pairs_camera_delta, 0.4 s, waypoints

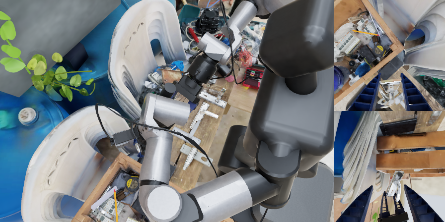R 15 10 1097, -55 80 26, 77 60 -21, 61. L -98 130 1011, -34 49 80, -36 -86 37, 38. Camera 1295, 0 -38 -92

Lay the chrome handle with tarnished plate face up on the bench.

R: position x=-6 y=+9 z=-1 rotation rx=-1.3 ry=-0.7 rz=+0.8 grip=+1 | L: position x=+10 y=-8 z=+13 rotation rx=+1.7 ry=-4.2 rz=-6.5 grip=-38
